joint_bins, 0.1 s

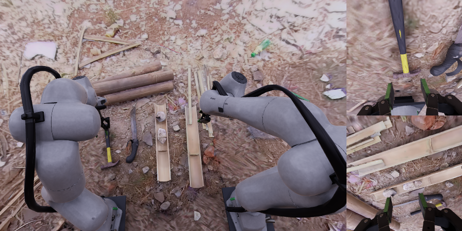R joints 17 -17 2 -154 30 144 102, 399 -170 256, 8 33 -94, -97 26 0, 52. L joints -36 17 40 -133 -15 120 8, 399 376 140, -41 -8 -91, 17 -98 1, 52. Camera -157 2 1194, 52 -3 -85, -7 -100 -1

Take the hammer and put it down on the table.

128 128 128 128 128 128 128 150 128 129 128 128 127 128 128 153
